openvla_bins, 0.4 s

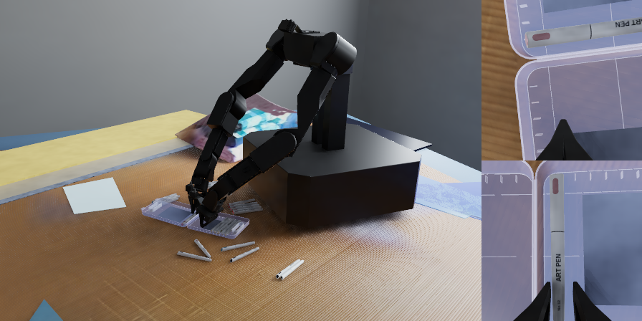R -188 212 1936, -21 97 -10, -90 -15 41, 19. L -150 253 1833, -39 79 48, 53 -24 82, 0. Camera 881, 0 -94 -34

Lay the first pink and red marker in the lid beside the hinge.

126 127 123 122 128 132 47 128 128 128 128 128 128 0
